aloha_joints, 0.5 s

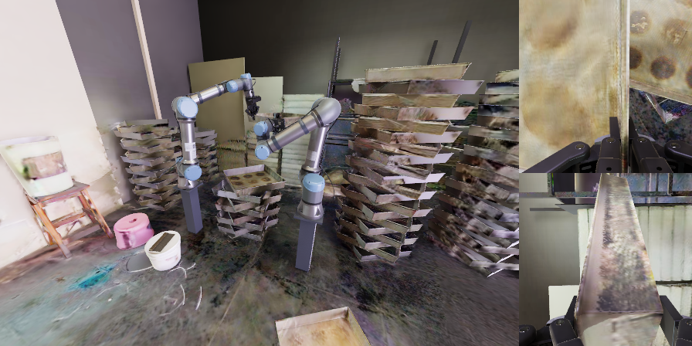R joints 20 -85 -127 31 -25 89, 289 -174 935, 100 -8 0, 0 0 -100, 63. L joints -120 -94 -67 -95 90 89, 418 84 936, 21 -12 -97, -84 48 -24, 6. Camera -984 -559 1108, 85 36 -39, 39 -92 0
[-2.093, -1.635, -1.168, -1.666, 1.573, 1.552, 0.07, 0.344, -1.477, -2.219, 0.545, -0.432, 1.559, 0.72]

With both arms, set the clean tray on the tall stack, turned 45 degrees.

[-2.086, -1.725, -0.998, -1.747, 1.569, 1.574, 0.00, 0.282, -1.435, -2.179, 0.470, -0.387, 1.560, 0.26]
